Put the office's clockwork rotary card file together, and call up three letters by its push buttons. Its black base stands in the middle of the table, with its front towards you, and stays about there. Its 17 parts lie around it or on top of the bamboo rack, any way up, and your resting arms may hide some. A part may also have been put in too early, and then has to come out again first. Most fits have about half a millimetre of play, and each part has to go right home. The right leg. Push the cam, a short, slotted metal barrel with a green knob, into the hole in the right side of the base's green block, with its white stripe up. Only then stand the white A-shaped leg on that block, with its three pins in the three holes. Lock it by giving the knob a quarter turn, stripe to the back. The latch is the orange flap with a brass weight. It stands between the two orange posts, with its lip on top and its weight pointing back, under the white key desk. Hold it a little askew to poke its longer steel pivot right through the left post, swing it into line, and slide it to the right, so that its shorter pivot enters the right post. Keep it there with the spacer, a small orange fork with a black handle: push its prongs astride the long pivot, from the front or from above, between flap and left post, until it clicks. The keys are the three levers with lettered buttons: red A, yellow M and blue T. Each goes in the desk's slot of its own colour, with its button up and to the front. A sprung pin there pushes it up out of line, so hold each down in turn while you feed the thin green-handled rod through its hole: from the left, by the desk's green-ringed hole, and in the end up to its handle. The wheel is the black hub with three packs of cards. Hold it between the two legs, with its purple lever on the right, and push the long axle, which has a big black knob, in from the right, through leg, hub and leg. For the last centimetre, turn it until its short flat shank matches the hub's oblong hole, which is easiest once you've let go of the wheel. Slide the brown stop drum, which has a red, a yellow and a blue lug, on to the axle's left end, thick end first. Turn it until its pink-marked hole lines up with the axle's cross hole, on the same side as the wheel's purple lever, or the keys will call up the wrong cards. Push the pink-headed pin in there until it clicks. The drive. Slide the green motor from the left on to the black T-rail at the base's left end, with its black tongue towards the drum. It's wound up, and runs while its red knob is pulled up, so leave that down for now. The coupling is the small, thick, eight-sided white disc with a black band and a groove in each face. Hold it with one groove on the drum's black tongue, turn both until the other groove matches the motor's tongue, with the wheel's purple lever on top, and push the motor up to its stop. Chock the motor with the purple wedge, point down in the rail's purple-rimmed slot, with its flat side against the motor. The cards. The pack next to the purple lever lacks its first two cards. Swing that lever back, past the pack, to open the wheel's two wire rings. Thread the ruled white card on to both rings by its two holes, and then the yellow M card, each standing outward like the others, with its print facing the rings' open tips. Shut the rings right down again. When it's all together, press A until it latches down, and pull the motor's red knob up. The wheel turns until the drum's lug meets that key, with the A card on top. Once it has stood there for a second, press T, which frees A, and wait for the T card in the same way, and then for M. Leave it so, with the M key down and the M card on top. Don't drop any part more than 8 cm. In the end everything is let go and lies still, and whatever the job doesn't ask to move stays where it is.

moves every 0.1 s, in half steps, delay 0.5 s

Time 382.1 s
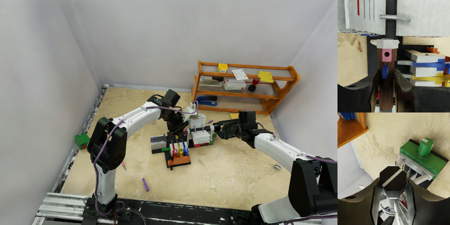C553 R562681367477573565513568428038 L516679358562578502518489402022

R496500496 L510496503
R496500496 L510494503
R496500496 L510494503
R496500496 L510496503
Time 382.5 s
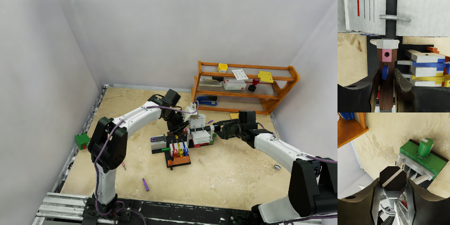C553 R562681367477573565513568428038 L516679358561579502518488402022

R496500496 L510496503
R496500496 L510496503
R496500496 L506496502
R496500496 L502500500
R496500496 L502500500500500500523
R496500496 L502500500500500500523
R496500496 L500500500500500500520
R496500496 L482506499496496506500
R496500496 L468512504495494508500
R496500496 L468512502495494510500
R496500496 L470512500495494510500
R496500496 L461498495493496511500
